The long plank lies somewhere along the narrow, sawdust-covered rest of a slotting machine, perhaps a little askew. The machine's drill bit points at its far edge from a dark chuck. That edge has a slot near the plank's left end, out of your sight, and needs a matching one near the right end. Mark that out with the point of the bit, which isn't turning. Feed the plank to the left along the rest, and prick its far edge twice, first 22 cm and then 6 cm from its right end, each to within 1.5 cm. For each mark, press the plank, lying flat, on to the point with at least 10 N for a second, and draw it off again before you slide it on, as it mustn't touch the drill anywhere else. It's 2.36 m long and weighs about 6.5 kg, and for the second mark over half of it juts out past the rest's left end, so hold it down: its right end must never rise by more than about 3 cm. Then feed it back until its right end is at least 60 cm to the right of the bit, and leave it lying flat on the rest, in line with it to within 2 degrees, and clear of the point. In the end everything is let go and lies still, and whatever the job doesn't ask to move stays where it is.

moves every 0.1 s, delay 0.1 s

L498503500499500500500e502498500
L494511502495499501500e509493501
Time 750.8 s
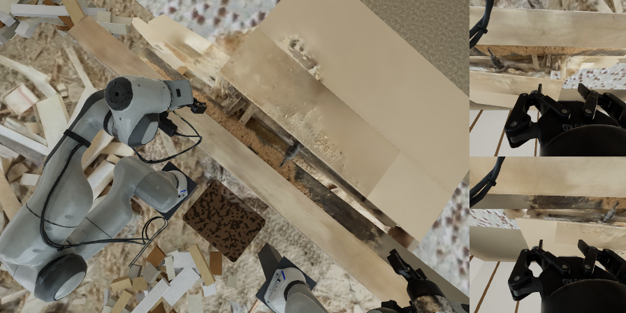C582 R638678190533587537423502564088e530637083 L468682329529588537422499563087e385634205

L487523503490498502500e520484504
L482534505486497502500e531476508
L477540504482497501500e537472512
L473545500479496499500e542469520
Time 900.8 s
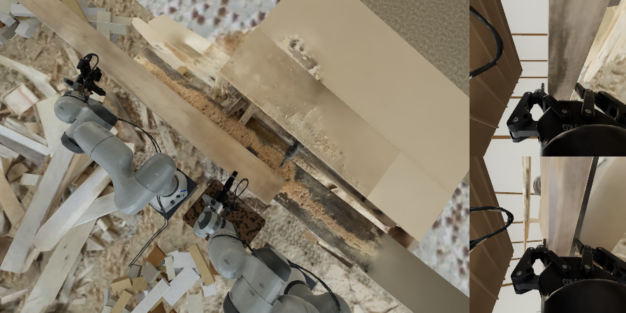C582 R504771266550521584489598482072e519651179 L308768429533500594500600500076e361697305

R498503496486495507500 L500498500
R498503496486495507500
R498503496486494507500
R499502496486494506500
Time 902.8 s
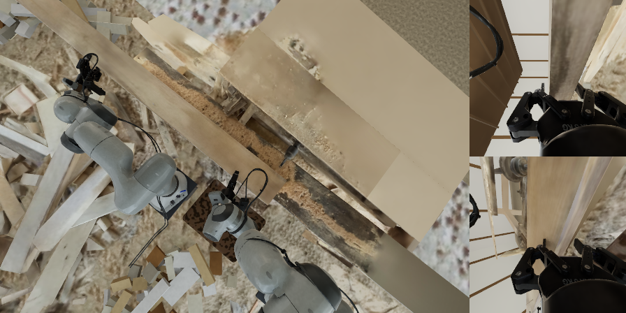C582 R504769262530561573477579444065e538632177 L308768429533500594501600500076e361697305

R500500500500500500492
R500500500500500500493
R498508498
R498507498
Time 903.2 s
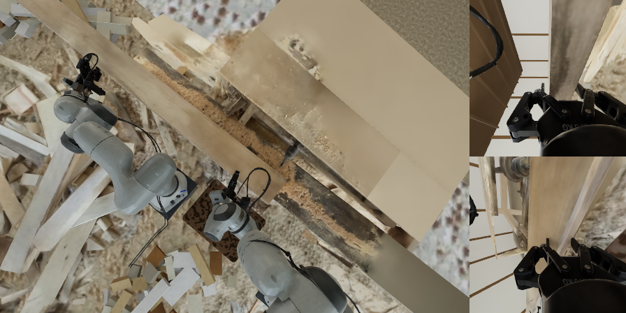C582 R505768262531561573477579443058e540631176 L308768429533500594501600500076e361697305

R497511498
R494516497499499501515
R492519497499498500514
R491520497498498500511
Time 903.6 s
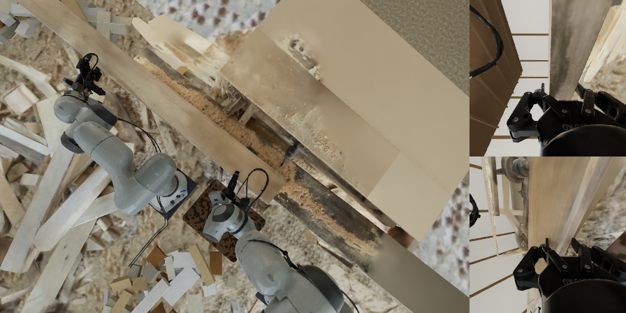C582 R505769262531560574477580444066e539631176 L308768429533500594501600500076e361697305

R491512497493497503494
R491508496488495505492
R491506497487494505485
R500500500500500500492
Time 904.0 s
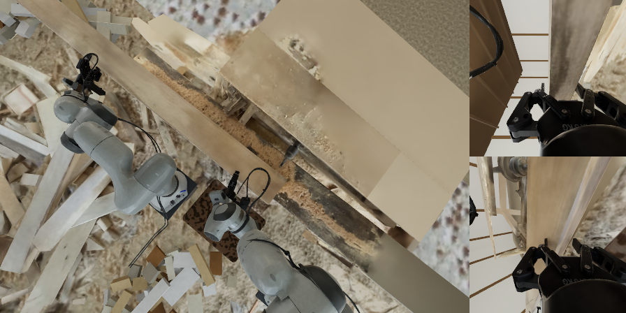C582 R505769262529565571477576440065e540631176 L308768429533500594501600500076e361697305

R500500500500500500493
R498509498
R498508498
R498508498
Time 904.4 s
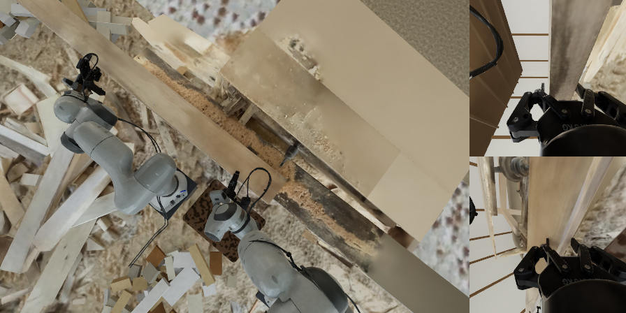C582 R505768262530563572477578441058e540630176 L308768429533500594501600500076e361697305

R498508498
R498508498
R498508498497498501500
R498508497495498502500
R498508497494497502500
R498508497493497502500
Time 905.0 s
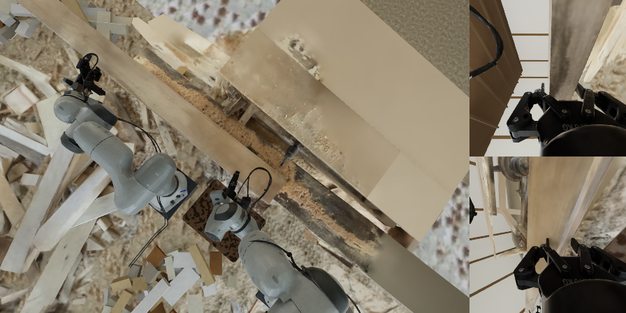C582 R505768262528565571477576439058e541630176 L308768429533500594501600500076e361697305

R498508497494497502500
R498508497493497502500
R498508497494497502500
R498508497495498502500
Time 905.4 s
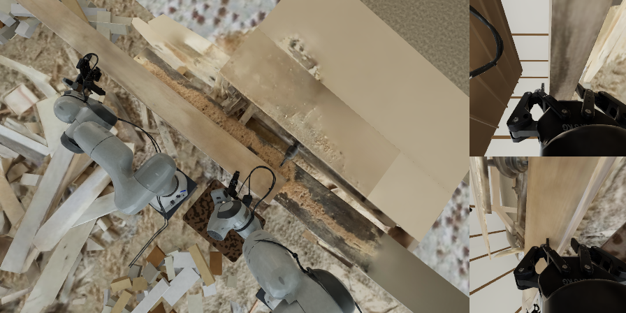C582 R505768262524570568477572434058e543629175 L308768429533500594501600500076e361697305

R499508498497499501500
R499507498497499500500
R499506499497499500495
R499506499497499500495
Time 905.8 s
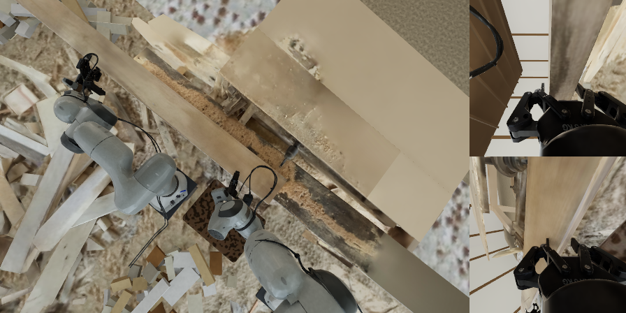C582 R505767262524570567477571434057e544628175 L308768429533500594501600500076e361697305

R499505499498499501493
R499506498497499501500
R499506498497498501500
R499507498
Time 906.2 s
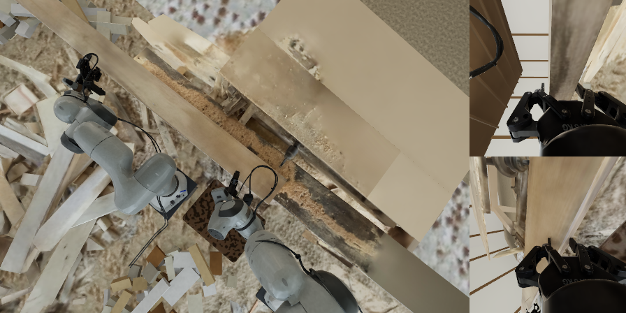C582 R505767262524570567476571434050e544628175 L308768429533500594501600500076e361697305

R499505497
R499505497
R499505497
R499505497
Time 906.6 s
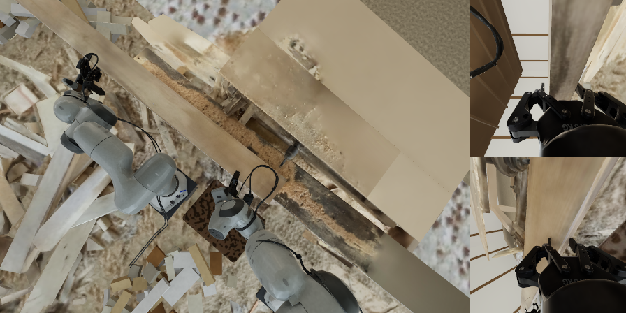C582 R505767262524571567477571433050e544628175 L308768429533500594501600500076e361697305

R499505497
R499505497
R499505497
R499505497
R499505497
R499505497
R499505497
R499505498
R500505498
R501505499
R501505500
R502505501
R502505502
R503505502
R503506503
R503506503
R503506503
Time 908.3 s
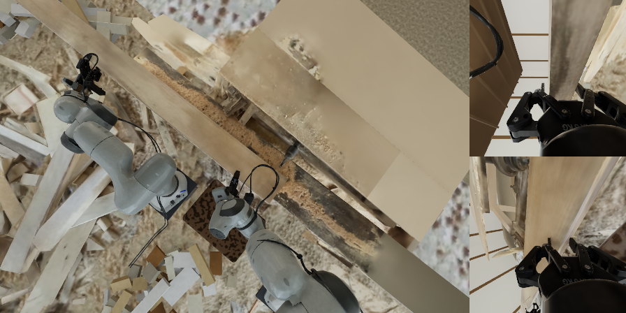C582 R505766262523571567477571433050e544628175 L308768429533500594501600500076e361697305

R500500500500500500500
R500500500
hold
hold
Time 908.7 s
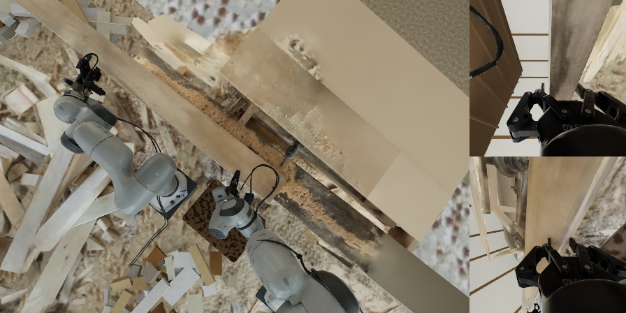C582 R506766263524570567476571434050e544628175 L308768429533500594501600500076e361697305

hold
R501500500
R502500501499499499500
R502500502
R502500502
R502500502
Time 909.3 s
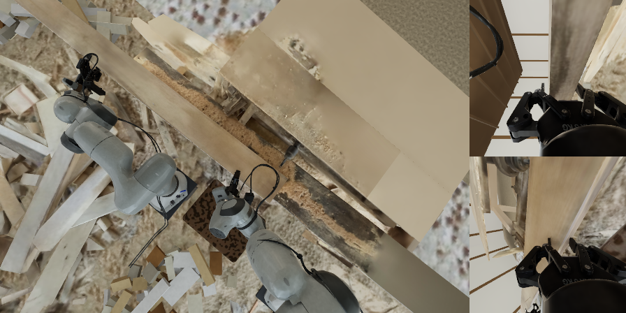C582 R506766263524571567477571433050e544628175 L308768429533500594501600500076e361697305

R502500502
R502500503
R503500503
R502500503
R501501502
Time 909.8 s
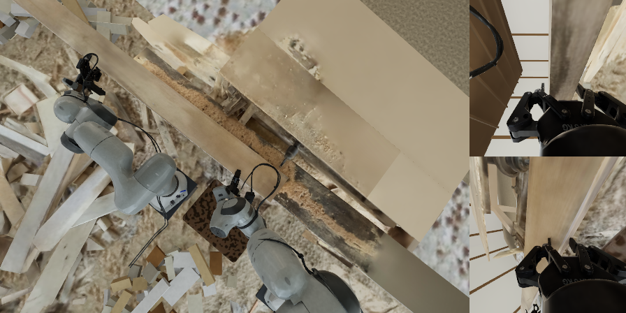C582 R507766264524571567477571433050e545628175 L308768429533500594501600500076e361697305

R501501502
R502501502
R502500502
R502500502
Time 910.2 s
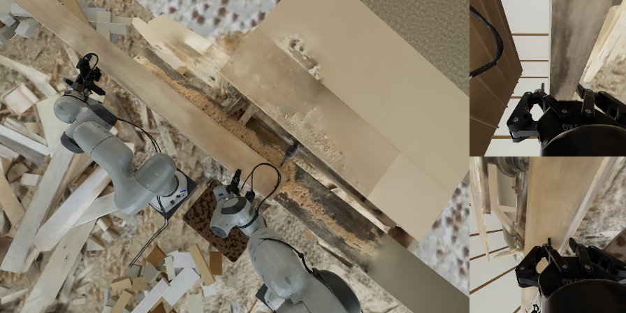C582 R507766264524571567477571433050e545628176 L308768429533500594501600500076e361697305

R502500502
R502501502
R502501503
R502501503
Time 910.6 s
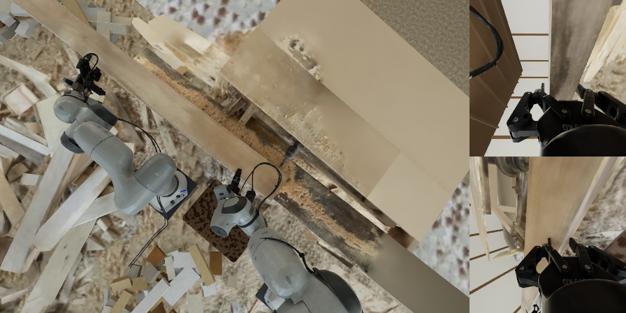C582 R508766265524571567477571433050e545628176 L308768429533500594501600500076e361697305

R501500502
R501500502
R501500502
R501500503
R502501503
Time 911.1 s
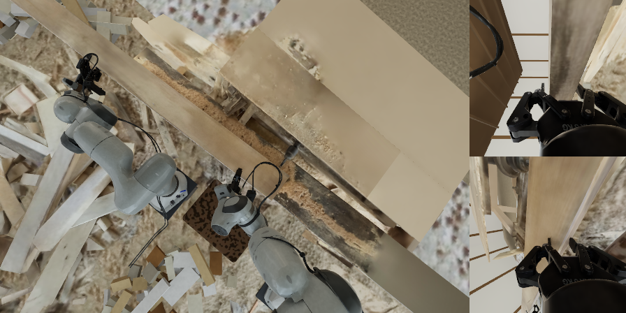C582 R508766265524571567477571433050e545628176 L308768429533500594501600500076e361697305

R502501503
R501501502
R501500502
R501500502
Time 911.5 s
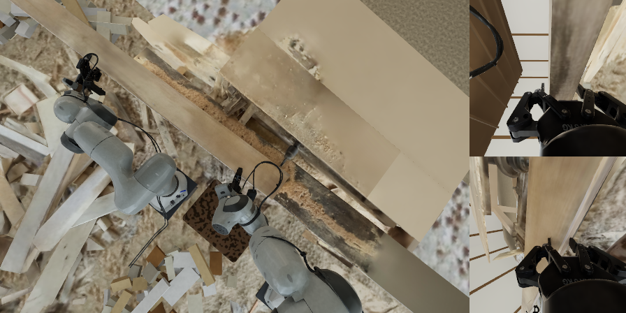C582 R509766266524571567477571433050e546628176 L308768429533500594501600500076e361697305

R501500503
R501500503
R501501503
R501501502
R501501502
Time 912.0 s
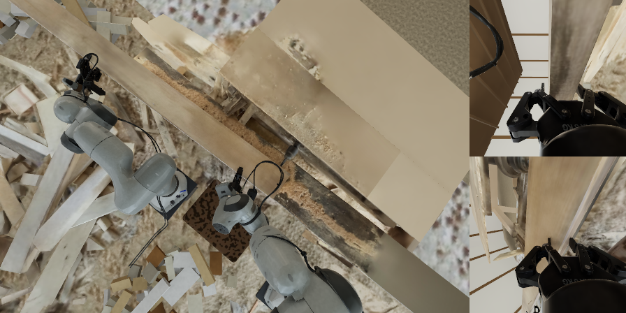C582 R509766267524571567477571433050e546628177 L308768429533500594501600500076e361697305

R501500503
R501500503
R501500503
R501500502
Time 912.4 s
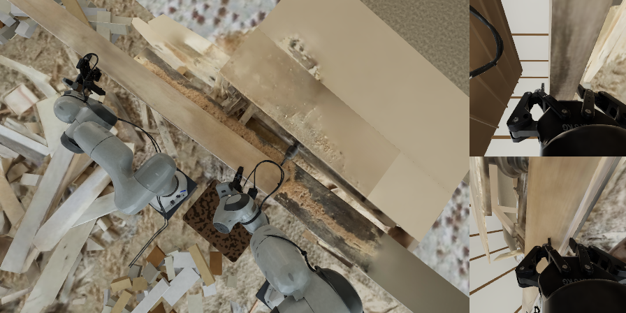C582 R510766268524571567477571433050e546628177 L308768429533500594501600500076e361697305

R501501502
R501501502
R501500503
R501500503
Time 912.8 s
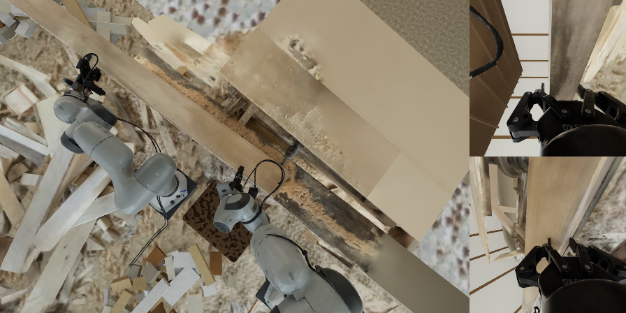C582 R510766268524571567477571433050e546628177 L308768429533500594501600500076e361697305

R501500503
R501500502
hold
hold
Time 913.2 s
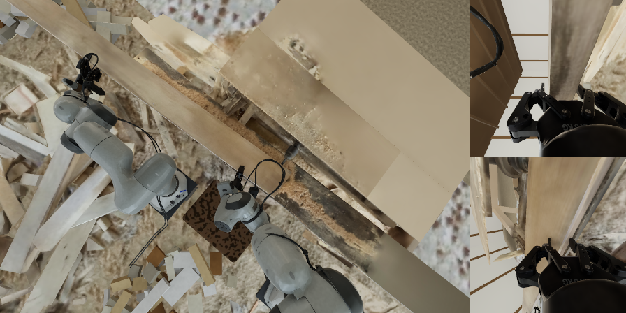C582 R511766269524571566477571433050e546628177 L308768429533500594501600500076e361697305

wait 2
R501500502
R502500503
R502501504
R503500506
R504500507
R505500508
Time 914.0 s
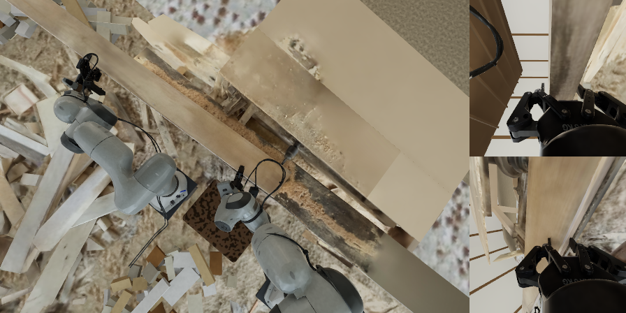C582 R511767269523571566477570433050e546628177 L308768429533500594501600500076e361697305

R505501509
R506501510
R507501511
R508501512
R508501512
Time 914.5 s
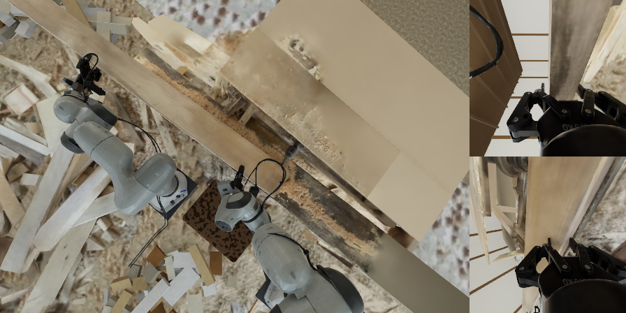C582 R511766269523572566477570432050e547628177 L308768429533500594501600500076e361697305

R508501512
R509501512
R509501512
R509501513
R509501513
R509501513
R509501513
R509501513
R509501513
R509501513
R509501513
R509501513
R509501513
R509501513
R509501513
R509501513
R509501513
R509501513
R509501513
R509501513
R509501513
R509501513
R509501513
R509501513
R509501513
R509501513
R510501514
R510501514
R511501515
R511501515
R511501515
R511501515
R511501515
R511501515
R511501515
R511501515
R511501515
R511501515
R511501515
R511501515
R511501515
R511501515
R511501515
R511501515
R511501515
R511501515
R511501515
R511501515
R511501515
R511501515
R511501515
R509501512
R507502509
R505502506
R503501504
R501502502
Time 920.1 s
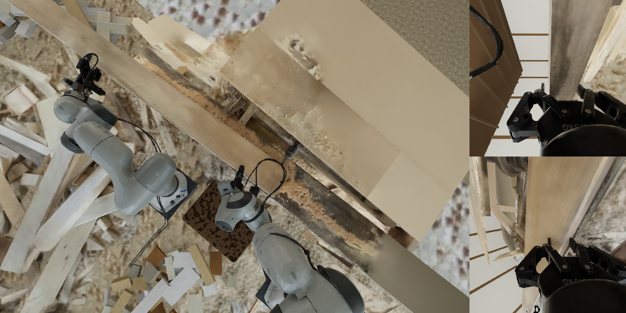C582 R511766269523571566477570432050e547628177 L308768429533500594501600500076e361697305

R500502500
hold
R500502500
R499502499
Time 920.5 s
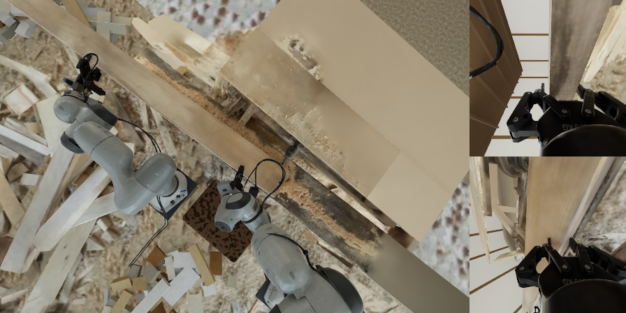C582 R511766269524571567477571433050e546628177 L308768429533500594501600500076e361697305

R499502498
R498501497
R497501496
R497501496
R497501495
R496501495
R496502495
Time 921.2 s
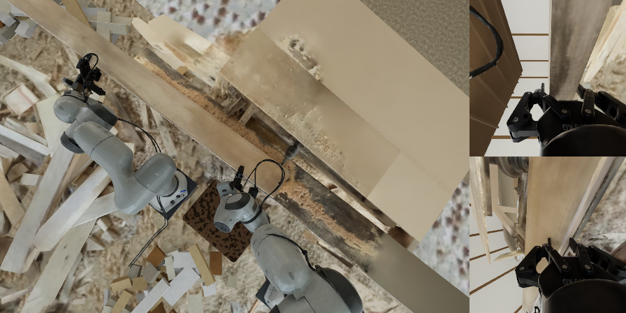C582 R510766268524570567477571433050e546628177 L308768429533500594501600500076e361697305

R496502494
R496502494
R495502494
R495502494
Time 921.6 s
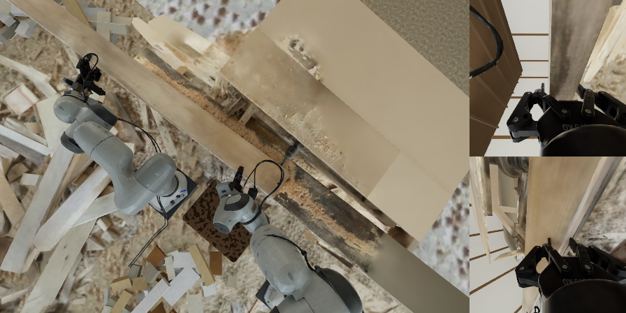C582 R510766267524570567477571433050e546628177 L308768429533500594501600500076e361697305

R495502494
R496502494
R496501495
R496501495
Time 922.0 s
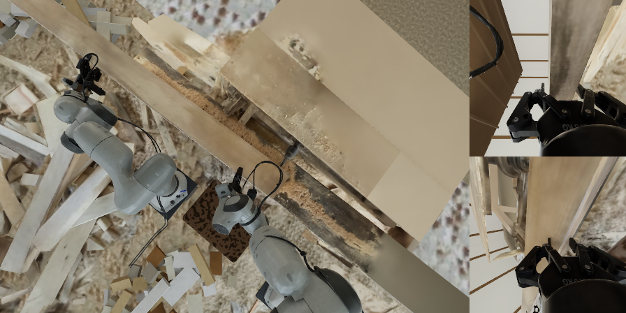C582 R509767266524570567477571433050e545628177 L308768429533500594501600500076e361697305

R496501495
R496501495
R496501495
R496501495
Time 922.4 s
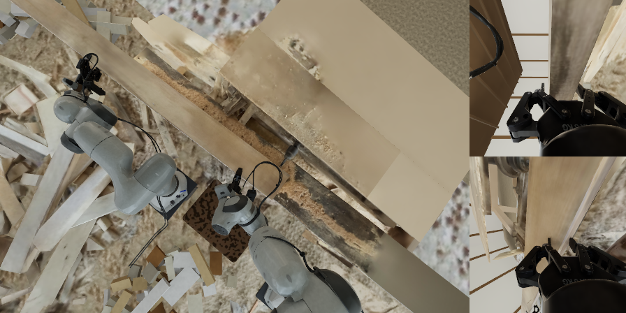C582 R508767266524570567477571433050e545628176 L308768429533500594501600500076e361697305

R496501495
R496501494
R496501494
R496501495
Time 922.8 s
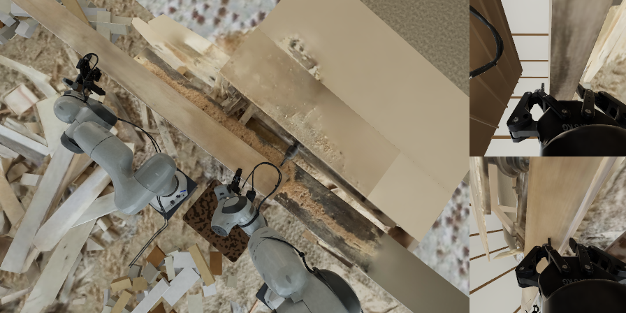C582 R508767265524570567477571433050e545628176 L308768429533500594501600500076e361697305

R496501495
R496501495
R496501495
R496501495
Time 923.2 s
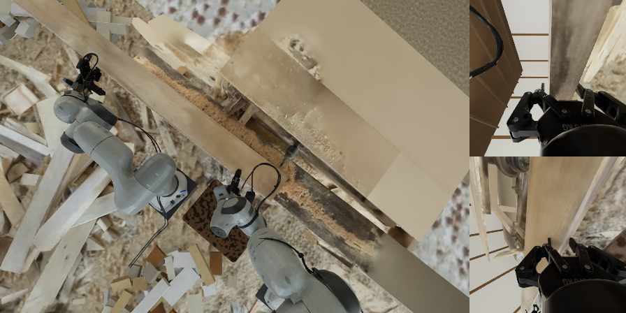C582 R507767264524570567477571433050e545628176 L308768429533500594501600500076e361697305

R496501495
R496501495
R496501495
R496501495
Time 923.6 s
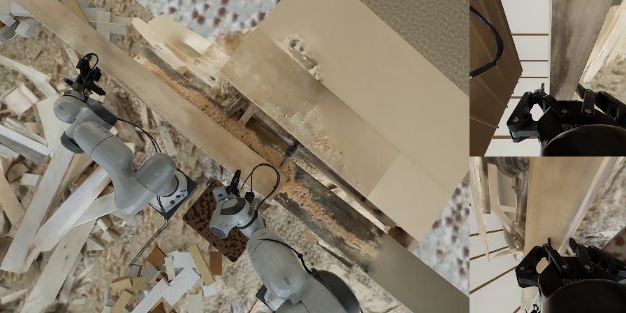C582 R506767263524571567477571433050e544628175 L308768429533500594501600500076e361697305

R496501495
R496501495
R496501495
R496501494
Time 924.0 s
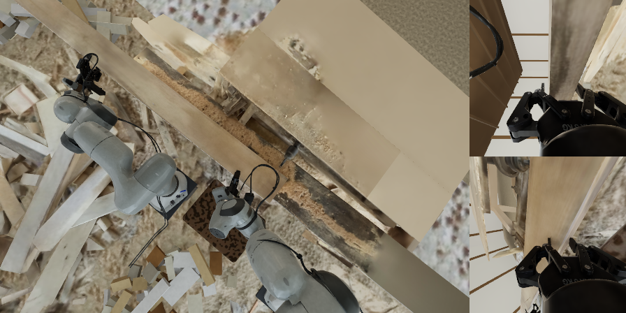C582 R506767262524571567477571433050e544628175 L308768429533500594501600500076e361697305

R497501496
R498501497
R498501498
R498501498
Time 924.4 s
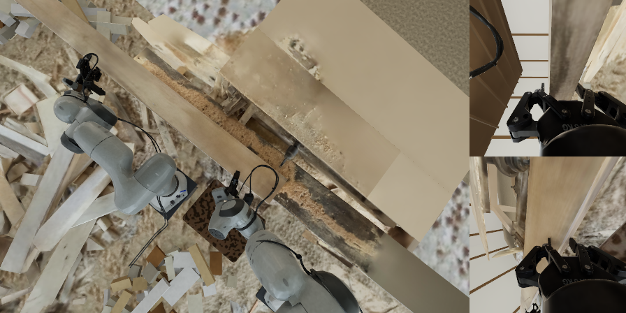C582 R505767262524571567477571433050e544628175 L308768429533500594501600500076e361697305

R498501498
R498501498
R498501498
R499501498
R499501498
R499501498
R499501498
R499501498
R499501498
R499501498
R499501498
R499502498500500500506
R499504498500500500506 L499501499
R499505498502500500512
R500505500503501499507
R500506500504501498512
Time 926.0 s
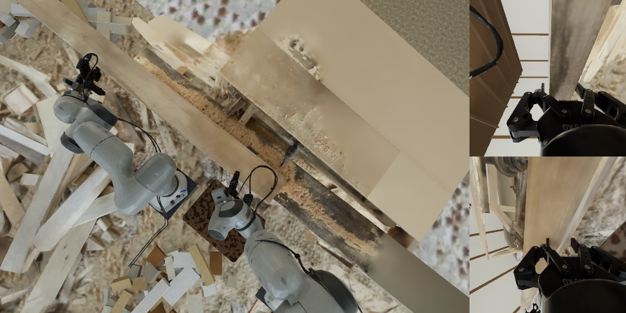C582 R505768261524570568477572434061e543628175 L308768429533500594501600500076e361697305

R500505501505502498505
R500505501506502498508
R500503502507503498500
R500503503508503497500
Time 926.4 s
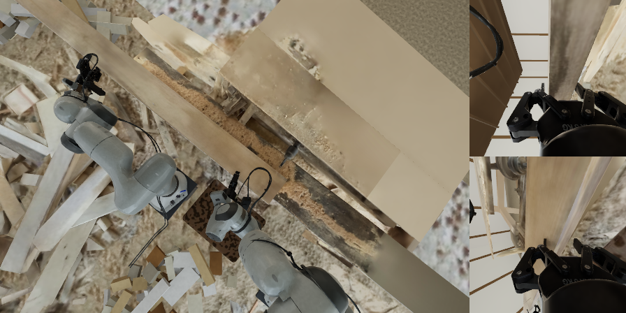C582 R505770261529563572478578441073e539631176 L308768429533500594501600500076e361697305

R501502504509503496500
R501501504510503496500
R501501505510504497500
R501501505510504496500
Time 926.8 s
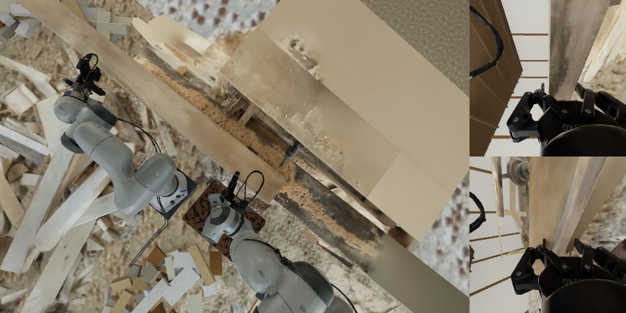C582 R505771263536551578480586453073e533636178 L308768429533500594501600500076e361697305

R501501505510504496500
R501501505510504496500
R501500505510504495500
R501500505509504495500
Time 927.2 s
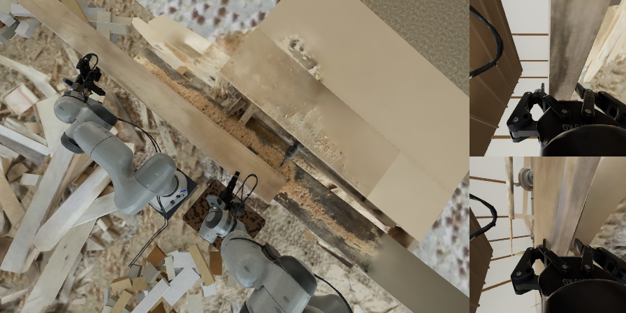C582 R506771264544536583485593467073e527642179 L308768429533500594501600500076e361697305

R500500505509504496500
R500500504509503496500
R500500504509503496500
R500499504509503496500
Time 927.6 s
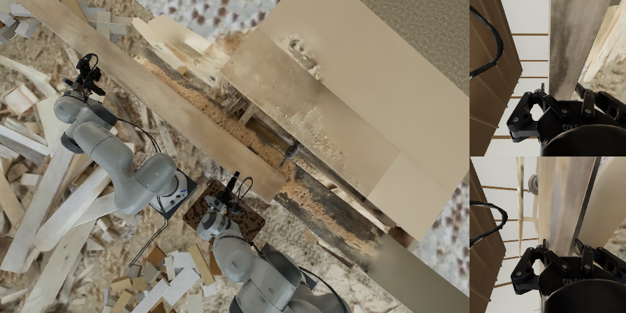C582 R507771265550522584490598481073e520650179 L308768429533500594501600500076e361697305

R500499504508504496500
R500498503507503496494
R500497503506503497494
R499497503506502497492 L500500500500500500493
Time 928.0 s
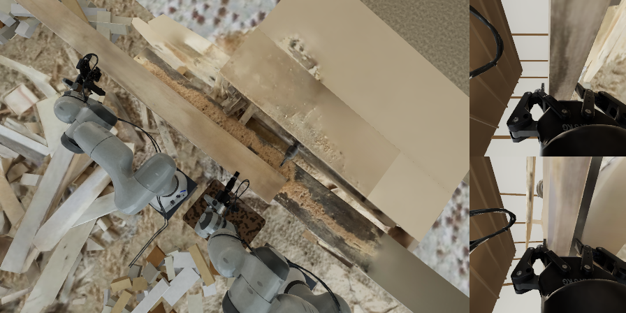C582 R507770266554510583496600491067e516657180 L308768429533500594501600500076e361697305

R499498503506503497500 L500500500500500500493
R499497502505502497492 L500500500500500500486
R498497501504502499494 L500500500500500500492
R498496501502500500460 L500500500500500500460
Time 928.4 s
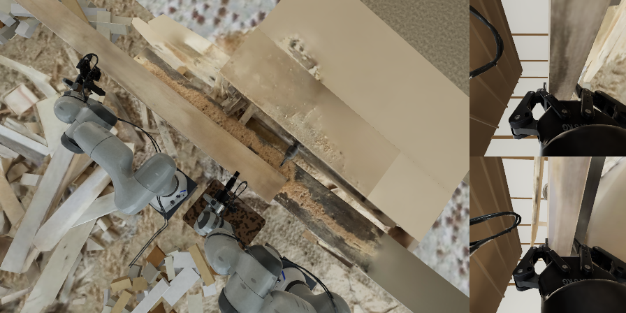C582 R508769266557501582501600498058e513661179 L308768429533500594501600500060e361697305

R498498501501500500460 L500500500500500500460
R498499501500500500460 L500500500500500500460
R498501502500500500460 L501500499499500500460
R498501502500500500460 L500500499499500500460
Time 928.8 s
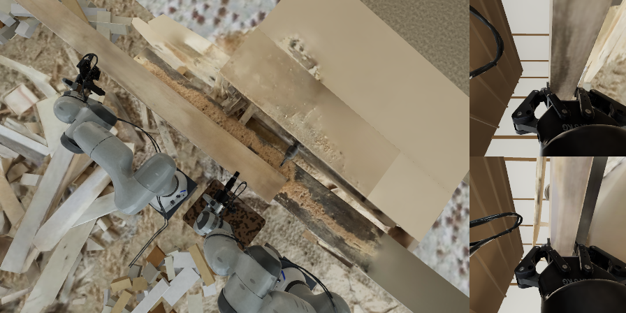C582 R508768266558500582501600499053e512661179 L308768429533500594501600500053e361697305

R498501502500500500460 L501500499499500500460
R498501502
R498501502
R498501502
R498501502
R498501502
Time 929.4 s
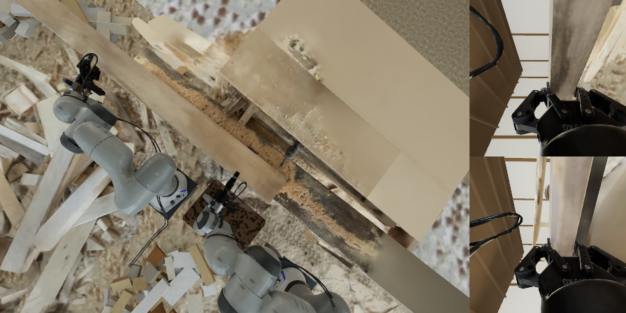C582 R508768266558500582501600499053e512661179 L308768429533500594501600500053e361696305

R498501502
R498501502
R498501502
R498501502
R498501502
R498501502
R498499501 L501496499
R498498500 L501493498
R499497499 L502491498
R500495497 L502488497
